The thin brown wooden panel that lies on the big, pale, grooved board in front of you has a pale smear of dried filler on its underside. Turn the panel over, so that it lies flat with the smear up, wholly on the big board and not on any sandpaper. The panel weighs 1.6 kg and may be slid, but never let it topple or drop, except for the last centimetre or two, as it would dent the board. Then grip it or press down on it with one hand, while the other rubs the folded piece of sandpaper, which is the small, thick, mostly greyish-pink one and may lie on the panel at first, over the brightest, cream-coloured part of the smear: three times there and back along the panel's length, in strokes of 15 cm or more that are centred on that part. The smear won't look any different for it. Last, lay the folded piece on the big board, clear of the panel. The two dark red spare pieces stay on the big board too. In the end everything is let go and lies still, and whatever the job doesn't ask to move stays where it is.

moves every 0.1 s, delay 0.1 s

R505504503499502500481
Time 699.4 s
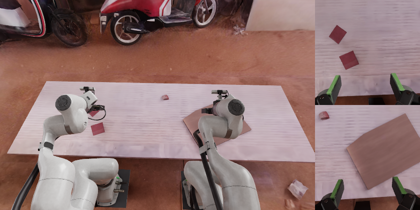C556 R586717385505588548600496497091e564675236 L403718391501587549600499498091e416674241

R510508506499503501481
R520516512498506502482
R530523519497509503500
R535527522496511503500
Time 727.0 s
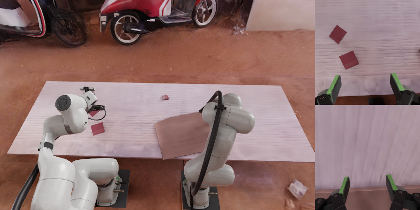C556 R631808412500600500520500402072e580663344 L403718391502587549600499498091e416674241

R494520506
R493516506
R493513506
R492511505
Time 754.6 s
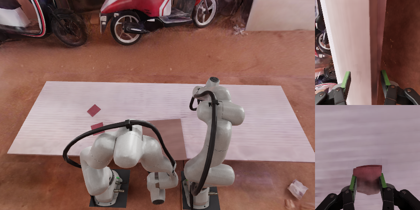C556 R603803450499600499600500494045e577672355 L497813344496548587502588452060e469669317

R497493496501497499490 L492503497
R497493496501497499490 L492503497
R497493496501497499490 L492503497
R496493496501497499490 L492503497
R497493496 L492503497
R498494496 L492502497
R499496497 L494500498
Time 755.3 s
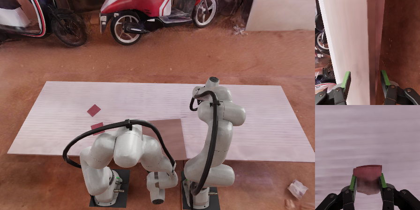C556 R602802449500600499600500497045e578671354 L496814343495549587503587451060e469669318

L497499498
L500498499
L501498499
L501498499
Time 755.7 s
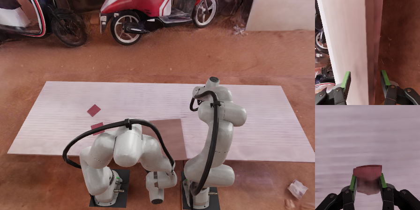C556 R602801448500600500600500497045e578670353 L495814343495550586503587450060e469669318

L500498499
L500498499
L500498499
L500498499
L500498499
L500498499
L500498499
L500498500
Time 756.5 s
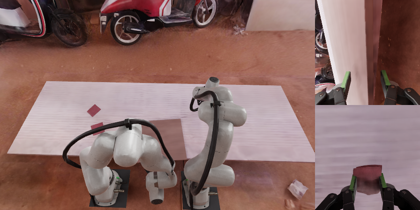C556 R602801448500600500600500497045e578670353 L495814343496550586503586450060e469669318

L500498500
L500498501
L500498501
L500496500500500500460
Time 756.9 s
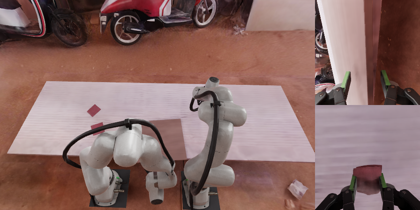C556 R602801448500600500600500497045e578670353 L495814343496550586503586450060e469669318

L500495500500500500460
L500493499500500500460
L500492499500500500460
L500495497499500500470
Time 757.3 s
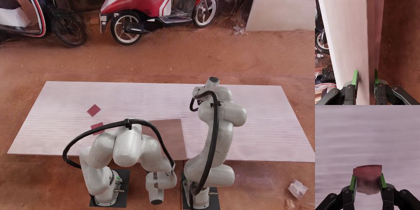C556 R602801448500600500600500497045e578670353 L495813343496549587503587451030e469669318

L500495497499500500470
L500487498499500500470
L500480498
L500459499498500500490
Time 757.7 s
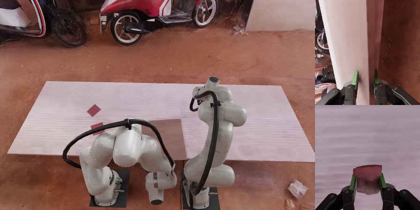C556 R602801448500600500600500497045e578670353 L495813343496549587503587451030e467668318

L500438501
L500419505497500500490
L500428506
L499423510499502499472
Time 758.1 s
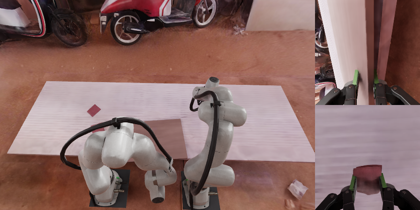C556 R602801448500600500600500497045e578670353 L495804343494554584503584446027e457660314

L498421516498502499474
L498417521496502500476
L499432519497502499477
L500429525497502498478
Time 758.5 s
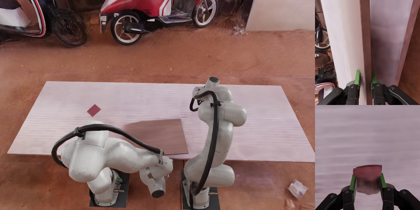C556 R602801448500600500600500497045e578670353 L495788346494559581503581441021e435650301

L499428529495502497480
L499426536491501498481
L500422542488501497482
L501437532492501497482
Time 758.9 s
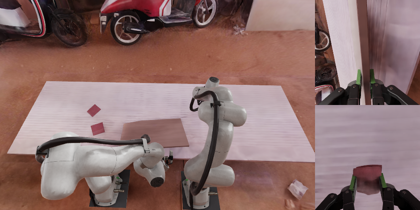C556 R602801448500600500600500497045e578670353 L494772354494565576502576435017e414648288

L501440533490501496484
L501444534487502496485
L502444541482502496486
L502440550479501496486
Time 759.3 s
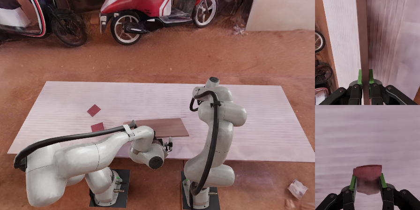C556 R602801448500600500600500497045e578670353 L493758365494573568504568427013e402650284

L503447545482501496487
L505457537485501497490
L506469523490501498490
L508476513494501499490
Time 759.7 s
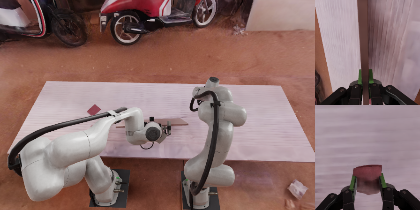C556 R602801448500600500600500497045e578670353 L491747378497584554505555416012e397651287

L510481507496500499490
L511483505
L511483504
L511483504
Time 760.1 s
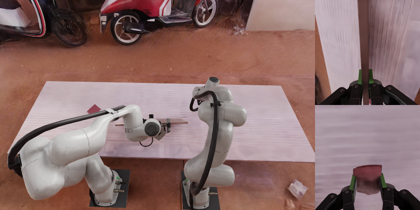C556 R602801448500600500600500497045e578670353 L491746379497585553505553415012e397650288

L511483504
L511483504
L511483504
L511483504
L511485502
L510487501
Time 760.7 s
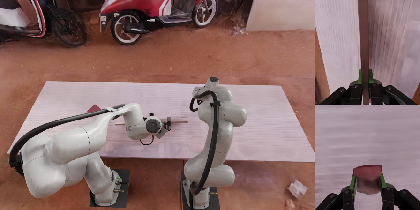C556 R602801448500600500600500497045e578670353 L491745380496587550505550414012e398650289

L509489500502502498490
L507491500502502498490
L506491500502502498490
L506492500502502498490
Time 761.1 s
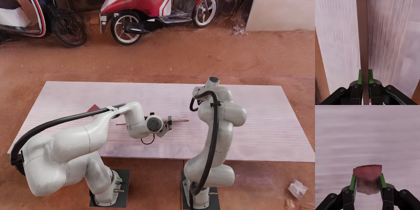C556 R602801448500600500600500497045e578670353 L492744380495587549506549413012e398650290

L506492500502502498490
L506492500502502498490
L506492500502502498490
L506492500502502498490
L506492500502502498490
L505493500502502499490
L503494500
L501496500
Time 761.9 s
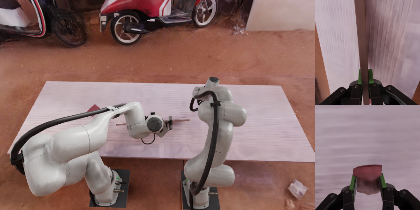C556 R602801448500600500600500497045e578670353 L493743380497587550505550413012e398650290

L500497500
L499498500
L499498500
L499498500
L499498500
L499498500
L499498500
L499498500
L499498501
L498498501
L498498501
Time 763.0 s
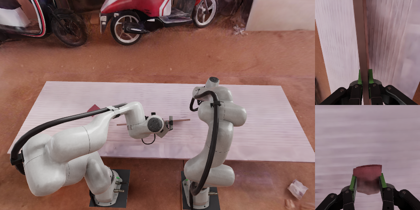C556 R602801448500600500600500497045e578670353 L494743380497587550505550414012e398650290

L498498501
L497496506499500499490
L497494511497500499490
L496488524492500499490
L495483536487500498490
L496482541486499499490
L497482547485498499490
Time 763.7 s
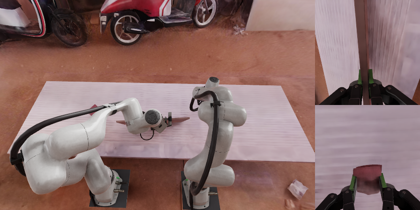C556 R602801448500600500600500497045e578670353 L492740384500590543504543410012e398650292

L501484550484497500490
L504484552484498500490
L506481554484498500490
L507480555484498500490
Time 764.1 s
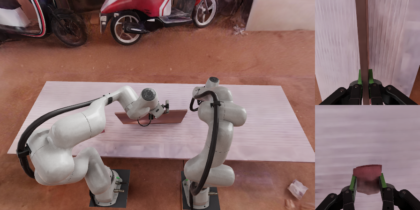C556 R602801448500600500600500497045e578670353 L490735396501596528504528404012e403648299

L508479553484497500490
L510479553484495500490
L512479553484492500490
L513481551485491500490
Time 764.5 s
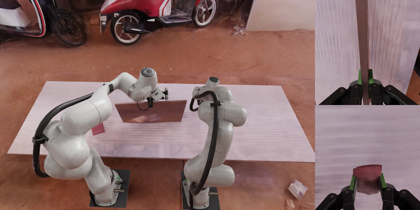C556 R602801448500600500600500497045e578670353 L489729409501599512505512401012e414647308

L518487541488485500490
L522494531492480501490
L525499520495475501490
L525502511496472500490
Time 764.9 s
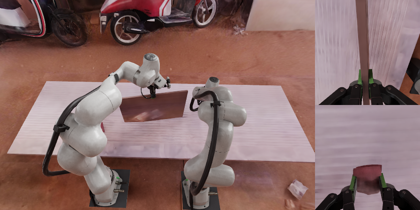C556 R602801448500600500600500497045e578670353 L493724419501600503516503401012e425649318

L524502506496471500490
L523501503497470500490
L522500503497470500490
L523500504497470500490
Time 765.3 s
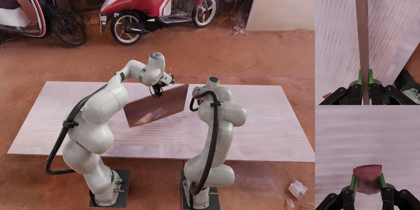C556 R602801448500600500600500497045e578670353 L500724421501600503540502408012e431651321

L524501504497471500490
L524502505497471500490
L524503506497471500490
L524503506497470500490
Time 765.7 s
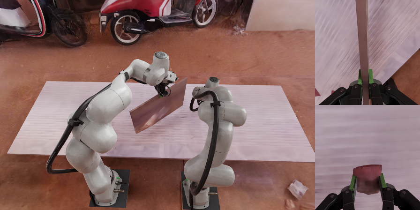C556 R602801448500600500600500497045e578670353 L506724420501600502562501422012e434652323

L524503506497470500490
L524503505498470501490
L524503505498470501490
L524503505498470501490
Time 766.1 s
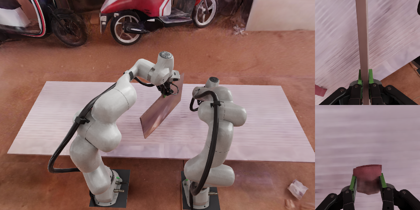C556 R602801448500600500600500497045e578670353 L512724421501600502580501440012e438654325

L524503505497471500490
L524503506497471500490
L523504506497471500490
L523504507498470500490
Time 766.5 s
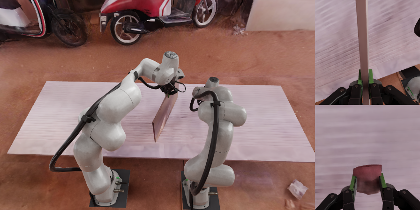C556 R602801448500600500600500497045e578670353 L519724421501600502593500462012e442656327

L514508506498471498490
L506511506497473495490
L488517506497479491490
L472522506497485487490
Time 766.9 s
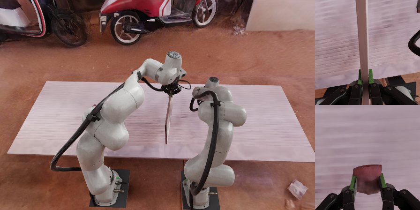C556 R602801448500600500600500497045e578670353 L523725421503600501599497485012e444657328

L459526504497489485490
L449525498497492483490
L445522492496494482490
L446519488497495481490
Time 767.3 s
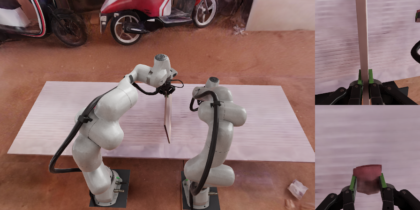C556 R602801448500600500600500497045e578670353 L515732426515599502599485493012e438654326

L448517487497496480490
L450516488497496479490
L452519488497496480490
L454523488496496480490
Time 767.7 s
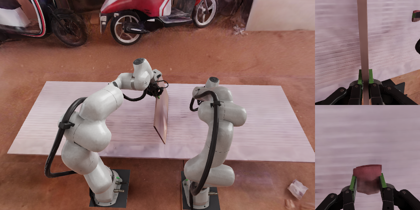C556 R602801448500600500600500497045e578670353 L500736426532595501594468492012e426650321

L456525488496496481490
L458527488496496481490
L459530488496496481490
L460533487496496482490
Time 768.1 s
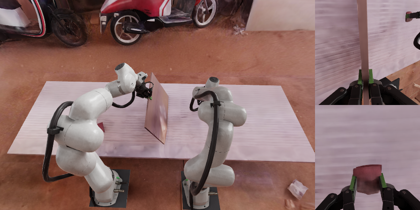C556 R602801448500600500600500497045e578670353 L486741427549587500587451492012e419649318

L462535487495496483490
L464538487495496484490
L466540486495497484490
L467542487494498484490
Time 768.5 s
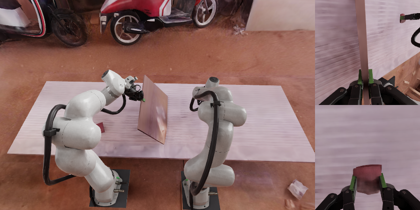C556 R602801448500600500600500497045e578670353 L474748427562578501578438493012e416649319

L469547489494498486490
L470550490493498487490
L472552491493498488490
L475554492493499488490
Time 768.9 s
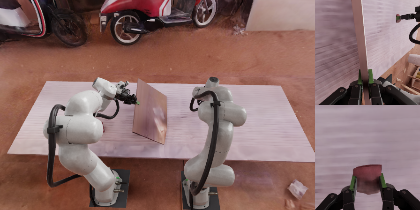C556 R602801448500600500600500497045e578670353 L464756426573569501569428493012e417650323

L476558492493498489490
L477560492492498490490
L478564493492499492490
L479569494493499494490
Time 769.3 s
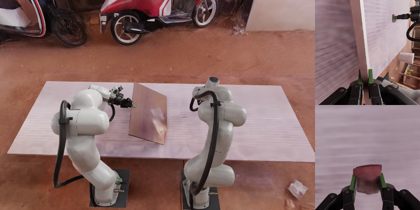C556 R602801448500600500600500497045e578670353 L456766426581559501559419493013e421653333

L481570494493499496490
L487561493493499498490
L491556493493499499490
L494550493494499499485
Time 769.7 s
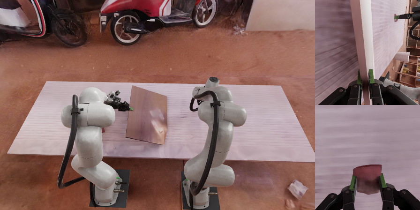C556 R602801448500600500600500497045e578670353 L450777426584554500554416493015e424659344

L495546493494499498484
L494543492494498499484
L493540491494498499490
L493537491494498499490
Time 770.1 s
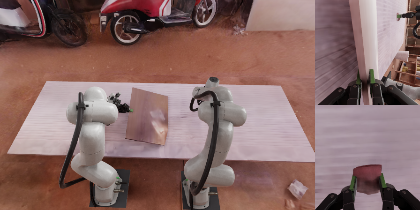C556 R602801448500600500600500497045e578670353 L450784427585553499553415493017e425663350

L494535491494498499490
L494534490494497499490
L495532490494497500490
L495531490494497500490
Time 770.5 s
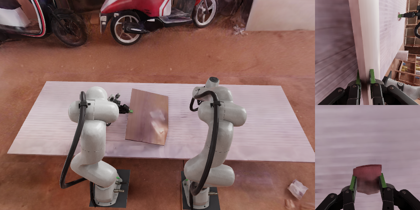C556 R602801448500600500600500497045e578670353 L449787427585552498552415493018e426666353

L495531490494497500490
L496529490494497500490
L496527490494497500490
L496525490495497500490
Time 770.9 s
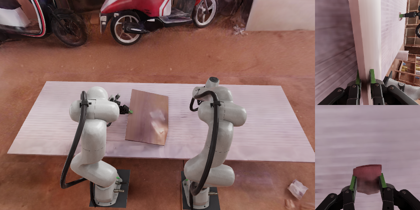C556 R602801448500600500600500497045e578670353 L448789427585552498552415493019e426667355

L496524490495497500490
L496524490495497500490
L496524490495497500490
L496524490495497500490
L496523490495497500490
L496523490495497500490
L497522490495497500490
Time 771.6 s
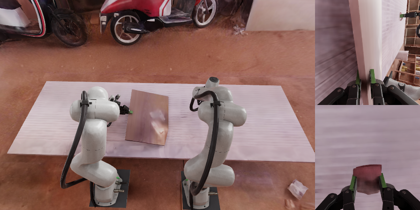C556 R602801448500600500600500497045e578670353 L448790427586552498552415494019e426668355

L497518491495498500490
L498515492496498500490
L498513492496498500490
L498513492496498500490
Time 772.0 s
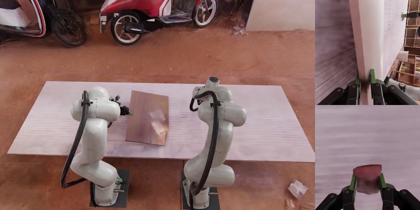C556 R602801448500600500600500497045e578670353 L448792427586552498552415495020e426669356

L498513492496498500490
L498513492496498500490
L498513492496498500490
L498512493496498500490
L498509494497499500490
L498505495
L498501497
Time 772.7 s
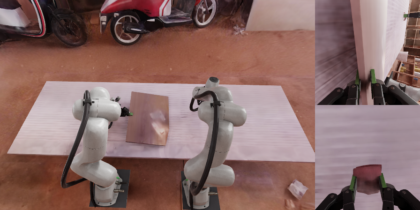C556 R602801448500600500600500497045e578670353 L448796425585552498552415497021e427670358

L498498498
L498498498
L498498498
L498498498
L498498498
L498498498
L498498498
L498498498
L498498498
L498504498
L497509498
R497500500 L496516498499499499490
R495500499 L496521499
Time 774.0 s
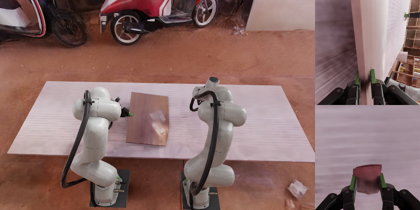C556 R602801448500600500600500497045e578670353 L447796425586552498552414498021e427671359

R480499495 L496525500
R467499491 L497528501500500499490
R461498488 L497527503
R456497485 L498523504
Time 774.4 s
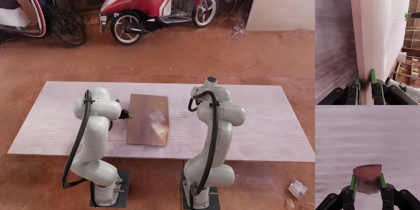C556 R597802448500600499600500498045e576669353 L446801423587550498550413499022e426674361

R455496484 L499519505
R455496484 L500515505
R454496484502502499490 L502510505500501501517
R454496484502502499490 L504506505501500501517
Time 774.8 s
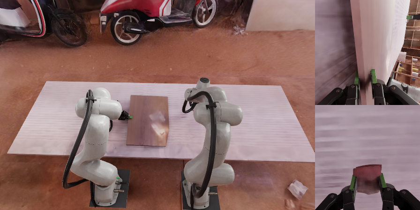C556 R583801445500600498600500498045e571667350 L446805423587549498549413499023e426677364

R455496484 L505503505501500501517
R455496484 L500502505501500501516
R455496485 L495500506
R456496485 L490496506
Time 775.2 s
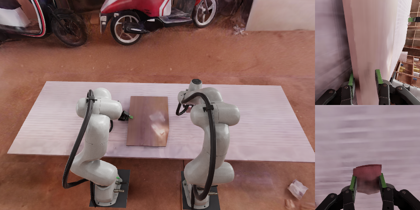C556 R568801441500600497600500497045e567664348 L446807423586550497550414499040e426677365

R456496485 L485496506
R455496485 L480496506
R456496486503501500490 L477496506
R455496486503501500490 L481491505
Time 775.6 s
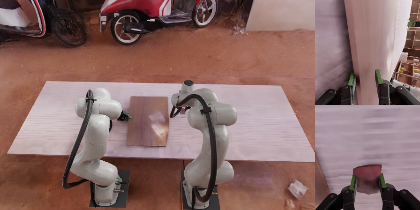C556 R554800437500600497600500497045e563663345 L443807423586551499551414499040e425677365

R456496486 L486486505
R456496486 L490483504
R456496487 L501488501499502507460
R456496487 L511492498499501513460
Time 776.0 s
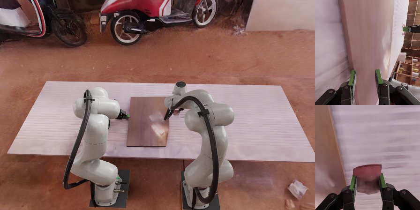C556 R540799434500600498600500497045e559662343 L440804425587549499549413498040e424676364

R456496487 L523497497499500521460
R456497487 L533501494499500526476
R455497487 L533504491499500524491
R455496487 L528505489499500521500
